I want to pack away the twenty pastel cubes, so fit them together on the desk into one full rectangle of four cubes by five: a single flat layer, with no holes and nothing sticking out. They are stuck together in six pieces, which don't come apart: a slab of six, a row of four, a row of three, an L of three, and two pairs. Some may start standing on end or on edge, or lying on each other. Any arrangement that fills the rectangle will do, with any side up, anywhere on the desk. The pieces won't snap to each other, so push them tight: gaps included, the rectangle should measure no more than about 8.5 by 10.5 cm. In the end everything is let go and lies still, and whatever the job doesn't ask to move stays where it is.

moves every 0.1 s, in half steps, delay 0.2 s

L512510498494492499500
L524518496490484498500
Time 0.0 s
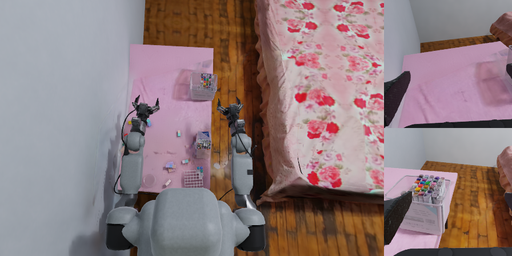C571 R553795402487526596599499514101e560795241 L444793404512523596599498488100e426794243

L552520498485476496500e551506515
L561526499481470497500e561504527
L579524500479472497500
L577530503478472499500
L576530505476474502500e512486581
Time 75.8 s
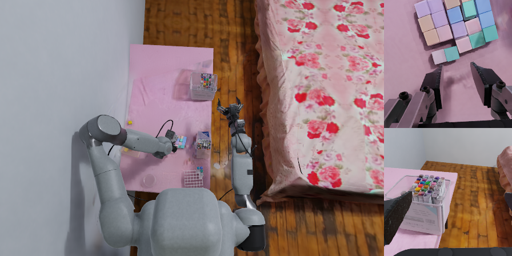C571 R553795402487526596599499514101e560795241 L475848343507596527593504463031e412703319

L505512491504480497500
L503506493502492498500
L504502497
hold
hold
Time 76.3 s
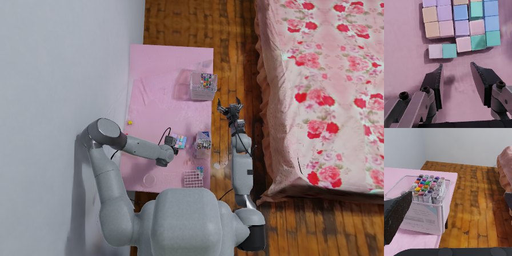C571 R553795402487526596599499514101e560795241 L475851342505594533598502480031e410711318

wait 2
L502516502
L502532502
L500528502
L499524504
L499524508
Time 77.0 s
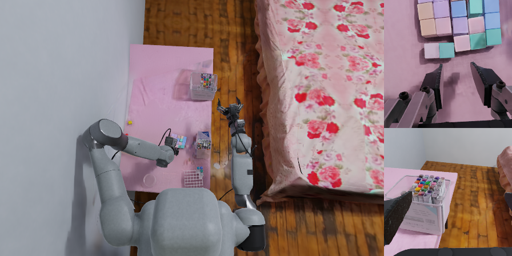C571 R553795402487526596599499514101e560795241 L476854341506594533598501480031e411713318

L499518506
L499508510
L502502516
L503502518
L505500518
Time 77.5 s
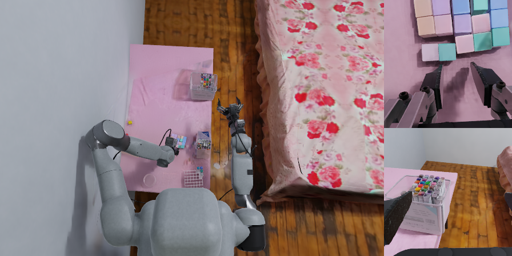C571 R553795402487526596599499514101e560795241 L476858343506594533598501480031e412716318

L505500518
L505500518
L502500512
L501500506e493506497
Le493506497
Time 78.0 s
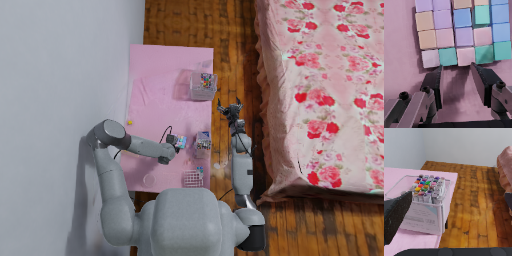C571 R553795402487526596599499514101e560795241 L477858346506594533598501480031e413716319

hold
hold
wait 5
L499476492
L496452484
L511442492498502500540
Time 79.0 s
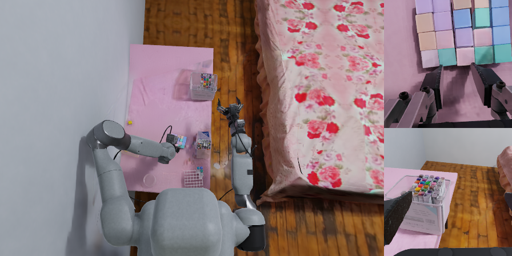C571 R553795402487526596599499514101e560795241 L477858347506594533598501480031e412716318

L525444504498502500540
L539448504502500498540
L544456494502500498539
L529476490498502498528
L514490496500502500515
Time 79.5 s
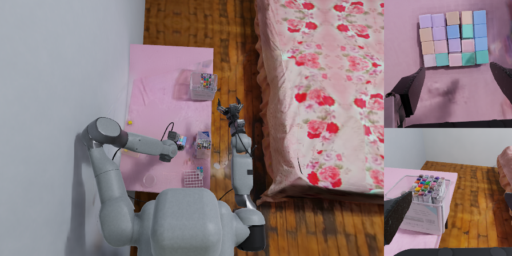C571 R553795402487526596599499514101e560795241 L481845346505594533598502480078e411709318

hold
L502500498
L501500496
L501500496
hold
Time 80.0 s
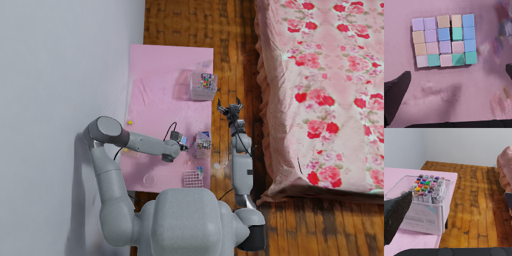C571 R553795402487526596599499514101e560795241 L483843346505594533598502480099e412707319

hold
hold
hold
hold
hold
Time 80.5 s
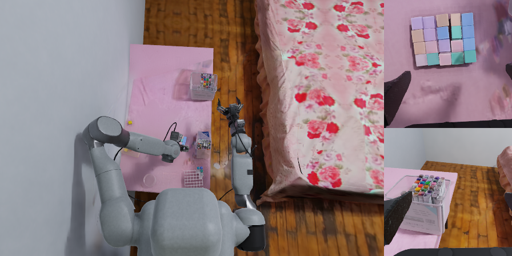C571 R553795402487526596599499514101e560795241 L483843345505594533598502479099e413707319

hold
hold
hold
hold
hold
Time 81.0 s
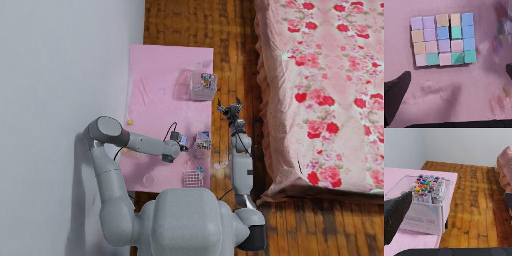C571 R553795402487526596599499514101e560795241 L483843345505594533598502479099e413707319

hold
hold
hold
hold
hold
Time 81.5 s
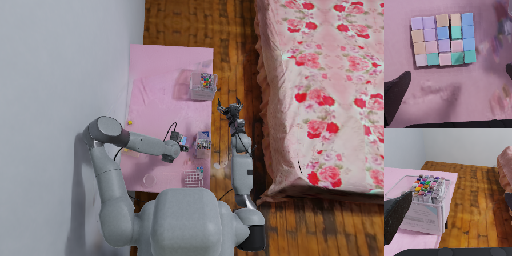C571 R553795402487526596599499514101e560795241 L483843345505594533598502479099e413707319

done
